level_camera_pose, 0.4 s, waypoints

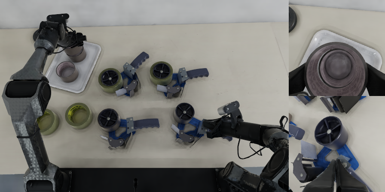R 226 768 202, -59 73 35, 79 42 45, 2. L -333 752 562, -10 89 45, 99 5 12, 83. Camera 850, -1 93 38, 100 1 0
R556692300441573535579542545002 L417688390490589545599505512083

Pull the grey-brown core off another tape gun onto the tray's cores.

R557694299443575533580542543002 L417688390491589545599504512072
